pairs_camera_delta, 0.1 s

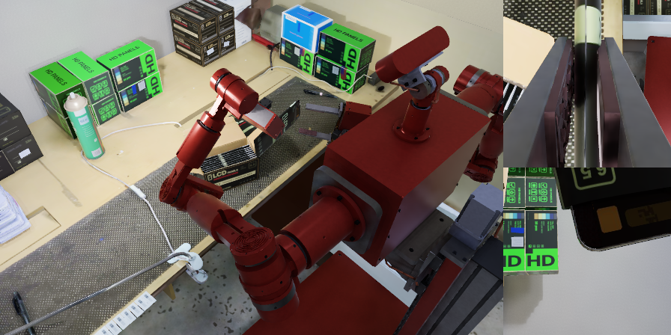R 163 -142 1232, -98 -21 2, 12 -64 -76, 92. L 44 -104 1132, 35 25 90, 73 53 -43, 8. Camera 977, 0 -69 -72

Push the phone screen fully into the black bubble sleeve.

R: position x=+1 y=-1 z=-3 rotation rx=+0.1 ry=-0.2 rz=+0.1 grip=+2 | L: position x=+2 y=+2 z=+1 rotation rx=-0.2 ry=+0.2 rz=+0.0 grip=-8
